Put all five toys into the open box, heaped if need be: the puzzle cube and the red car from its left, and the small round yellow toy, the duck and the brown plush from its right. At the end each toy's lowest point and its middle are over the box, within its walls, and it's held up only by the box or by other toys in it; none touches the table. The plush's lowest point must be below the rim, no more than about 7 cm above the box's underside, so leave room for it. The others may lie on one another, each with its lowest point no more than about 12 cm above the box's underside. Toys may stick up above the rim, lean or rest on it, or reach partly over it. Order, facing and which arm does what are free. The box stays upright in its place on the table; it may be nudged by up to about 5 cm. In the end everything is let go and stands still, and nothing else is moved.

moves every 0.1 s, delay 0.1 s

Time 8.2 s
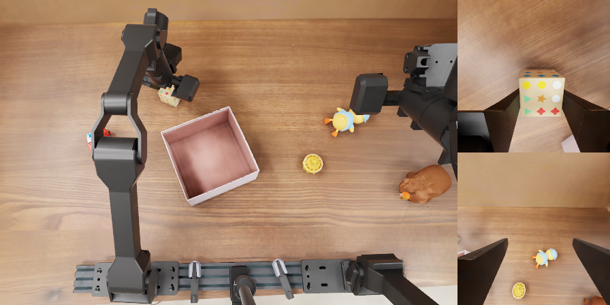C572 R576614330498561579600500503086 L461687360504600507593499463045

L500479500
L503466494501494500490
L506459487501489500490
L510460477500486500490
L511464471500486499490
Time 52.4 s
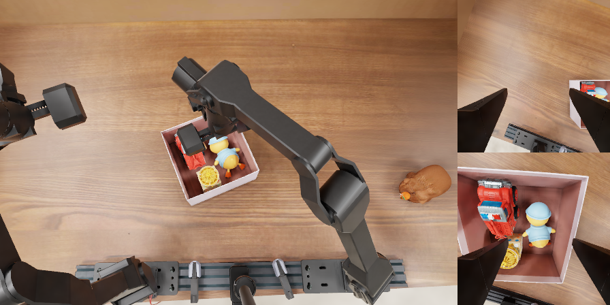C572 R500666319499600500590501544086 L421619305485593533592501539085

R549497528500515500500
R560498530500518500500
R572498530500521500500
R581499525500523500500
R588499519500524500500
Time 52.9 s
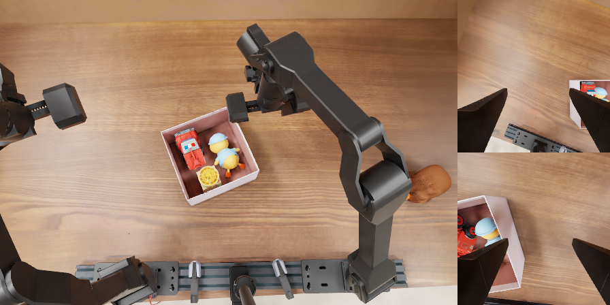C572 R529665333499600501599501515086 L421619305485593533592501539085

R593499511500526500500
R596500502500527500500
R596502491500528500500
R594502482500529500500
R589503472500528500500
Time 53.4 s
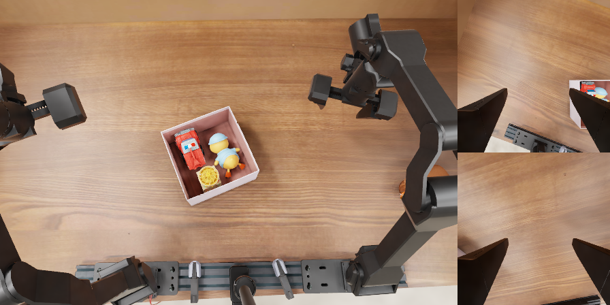C572 R576665334499600501595501469086 L421619305485593533592501539085

R581503464500528501500
R574504458500527500500
R564505455500525500500
R554506453500524500500
R544505454501522500500
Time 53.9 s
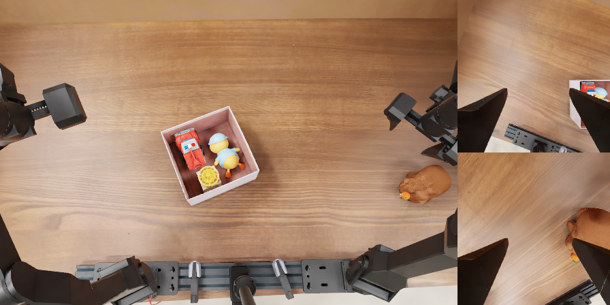C572 R614667315500600502571501429086 L421619305485593533592501539085

R535505457500519500500
R527505462500516500500
R520504468500514500500
R513503477500510500500
R506501486500505500500
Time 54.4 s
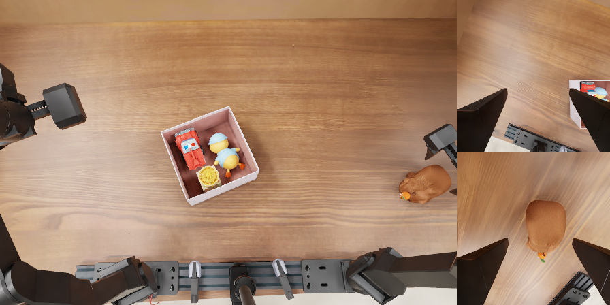C572 R629669296501600502547501412086 L421619305485593533592501539085

R502501495
hold
hold
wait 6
R500506501
R501511502
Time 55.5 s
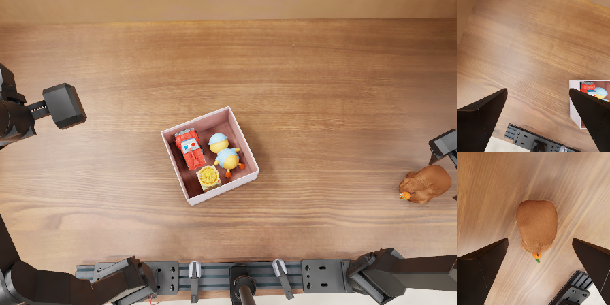C572 R630669294501600502544501410086 L421619305485593533592501539085

R501515502500498500500
R501514502
R500514502
R500514501
R500515500
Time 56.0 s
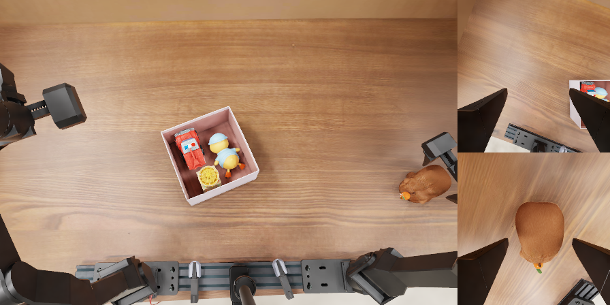C572 R630676295501600502546502411086 L421619305485593533592501539085

R500515500
R500515500
R500514500
R500509499500500500462
R500504500500500501462
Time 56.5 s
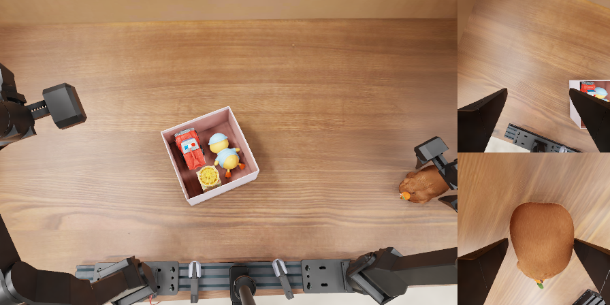C572 R630683295501600502546502411078 L421619305485593533592501539085

R500502500500500501476
R500502500500500500488
R499500500500500500488
R500499499500500500488
R500489499
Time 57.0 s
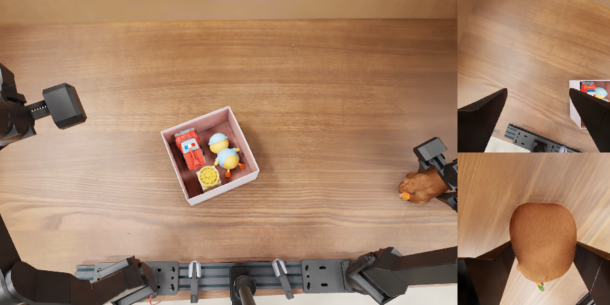C572 R630684295501600503546502411061 L421619305485593533592501539085

R499479499
R494464500500494500490
R489456501500489500490
R482452502500490499490
R477455502500494500490
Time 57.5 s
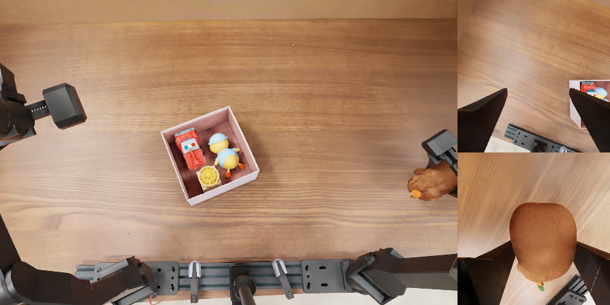C572 R627669295500600503554502416060 L421619305485593533592501539085

R484474502
R495491500
hold
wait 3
R499500503500499499490
R494499509500496500490
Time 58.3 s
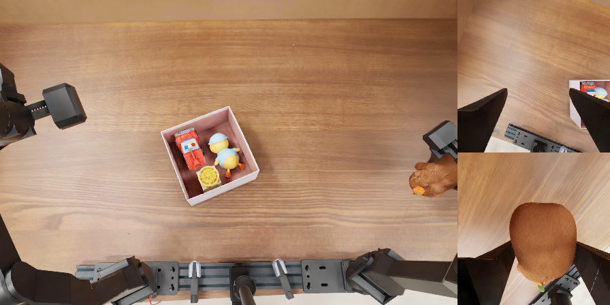C572 R622660296500600503557502418060 L421619305485593533592501539085

R489497519500492500490
R481496527500488500490
R473495534500485500490
R465494540500483500490
R455494543500480500490
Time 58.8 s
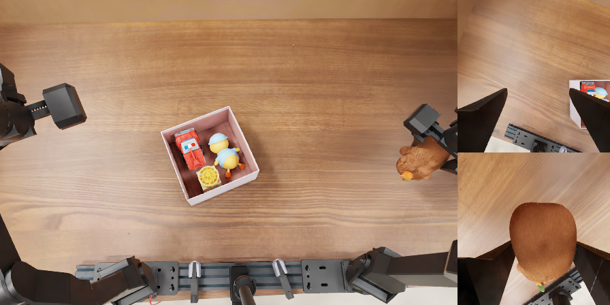C572 R613658308500600503571502430060 L421619305485593533592501539085

R445494544500478500490
R435495541500476500490
R425496537500475500490
R417496530500474500490
R411497522500474500490
